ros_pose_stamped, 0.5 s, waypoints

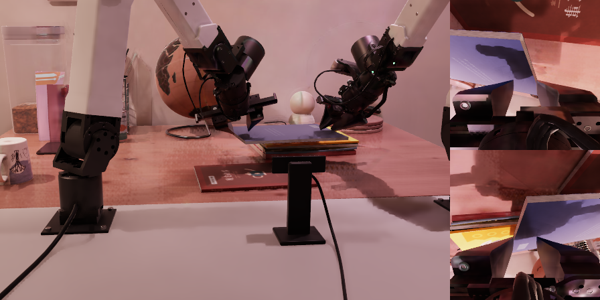R 371 -176 85, 60 39 -70, -34 91 23, 31. L 344 28 88, 70 -20 -68, 6 97 -23, 30. Camera -699 153 296, 97 -8 -24, -9 -100 0
right_pose: {position: {x: 0.3707, y: -0.1761, z: 0.0847}, orientation: {x: -0.120, y: 0.914, z: 0.170, w: 0.349}}
right_gripper: {position: 0.0315}
left_pose: {position: {x: 0.3441, y: 0.0281, z: 0.0881}, orientation: {x: -0.016, y: 0.917, z: -0.117, w: 0.382}}
left_gripper: {position: 0.0302}

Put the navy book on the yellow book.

right_pose: {position: {x: 0.4244, y: -0.1915, z: 0.1057}, orientation: {x: -0.155, y: 0.890, z: 0.226, w: 0.365}}
right_gripper: {position: 0.0301}
left_pose: {position: {x: 0.4000, y: -0.0464, z: 0.1087}, orientation: {x: 0.013, y: 0.905, z: -0.186, w: 0.382}}
left_gripper: {position: 0.0289}
